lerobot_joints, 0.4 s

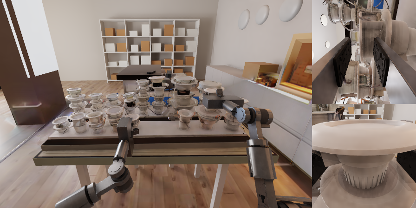R joints 156 -90 -86 -72 1 54 -4, 850 -316 209, 100 0 -10, 0 -100 0, 80. L joints -122 -95 149 -86 59 63 13, 759 143 89, 100 0 4, 4 -6 -100, 26. Torso joints 57. Base. Camera 47 3 487, 93 0 -38, 0 -100 -1
{"right_j1.pos": 156.0, "right_j2.pos": -90.4, "right_j3.pos": -86.3, "right_j4.pos": -72.1, "right_j5.pos": 0.9, "right_j6.pos": 53.8, "right_j7.pos": -3.9, "right_grip.pos": 85, "left_j1.pos": -122.1, "left_j2.pos": -94.7, "left_j3.pos": 148.6, "left_j4.pos": -85.6, "left_j5.pos": 59.0, "left_j6.pos": 62.9, "left_j7.pos": 13.1, "left_grip.pos": 28, "t1.pos": 57.0, "forward.pos": 0.0, "left.pos": 0.0, "turn_left.pos": 0.0}

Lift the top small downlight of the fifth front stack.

{"right_j1.pos": 156.0, "right_j2.pos": -90.4, "right_j3.pos": -86.3, "right_j4.pos": -72.1, "right_j5.pos": 0.9, "right_j6.pos": 53.8, "right_j7.pos": -3.9, "right_grip.pos": 84, "left_j1.pos": -121.7, "left_j2.pos": -96.0, "left_j3.pos": 146.3, "left_j4.pos": -84.5, "left_j5.pos": 59.7, "left_j6.pos": 60.8, "left_j7.pos": 14.0, "left_grip.pos": 28, "t1.pos": 57.0, "forward.pos": 0.0, "left.pos": 0.0, "turn_left.pos": 0.0}
